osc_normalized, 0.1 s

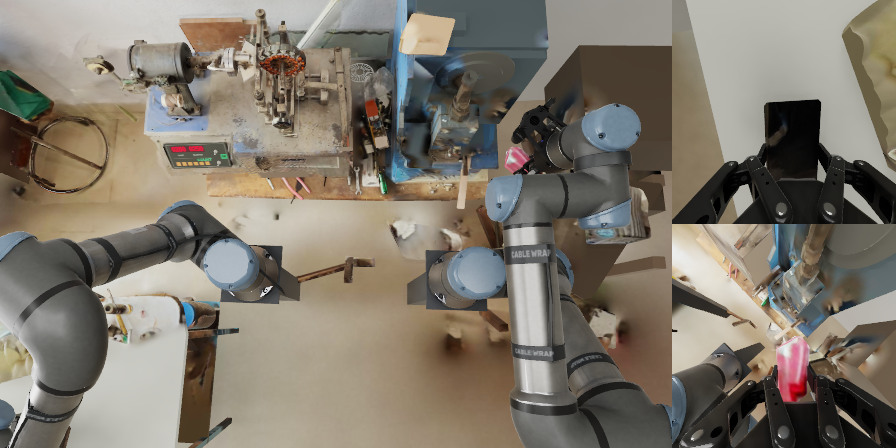R 236 -385 473, 14 6 -99, 74 -67 6, 46. L -428 766 290, 0 0 -100, 99 -12 0, 77. Camera -113 -9 1434, 21 5 -98, 4 -100 -4

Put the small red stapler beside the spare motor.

[-0.077, -0.060, -0.040, -0.013, 0.000, -0.063, 0.86, 0.000, 0.000, 0.000, 0.000, 0.000, 0.000, 0.15]
